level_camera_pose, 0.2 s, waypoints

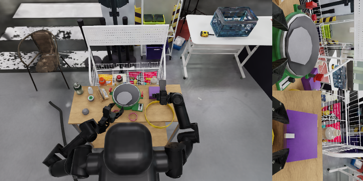R 197 1169 721, 0 79 61, 100 -1 0, 57. L -124 1152 614, 39 34 85, 91 -1 -41, 62. Camera 1361, 1 84 55, 100 -1 0
R549792430500579561600499500057 L469788403539534585591499459062

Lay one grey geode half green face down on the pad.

L461786401539540583590501456062
